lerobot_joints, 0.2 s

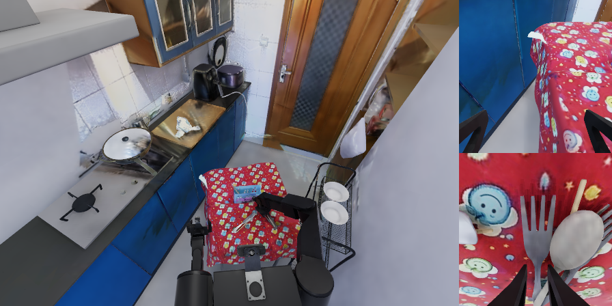R joints -70 23 110 -61 -91 -9 71, 484 -187 18, -20 -14 -97, 54 -84 1, 21. L joints -5 -6 1 104 6 1 -33, 438 241 97, 92 2 -39, 2 -100 0, 99. Camera -116 79 1253, 70 -4 -71, -7 -100 -1
{"right_j1.pos": -69.9, "right_j2.pos": 22.7, "right_j3.pos": 109.6, "right_j4.pos": -60.5, "right_j5.pos": -91.0, "right_j6.pos": -8.7, "right_j7.pos": 71.1, "right_grip.pos": 21, "left_j1.pos": -4.7, "left_j2.pos": -5.9, "left_j3.pos": 0.9, "left_j4.pos": 104.3, "left_j5.pos": 5.9, "left_j6.pos": 1.1, "left_j7.pos": -32.7, "left_grip.pos": 99}

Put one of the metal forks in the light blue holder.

{"right_j1.pos": -69.6, "right_j2.pos": 22.5, "right_j3.pos": 109.8, "right_j4.pos": -60.3, "right_j5.pos": -90.9, "right_j6.pos": -8.5, "right_j7.pos": 71.2, "right_grip.pos": 22, "left_j1.pos": -4.5, "left_j2.pos": -6.0, "left_j3.pos": 1.0, "left_j4.pos": 104.6, "left_j5.pos": 5.9, "left_j6.pos": 1.1, "left_j7.pos": -33.2, "left_grip.pos": 99}
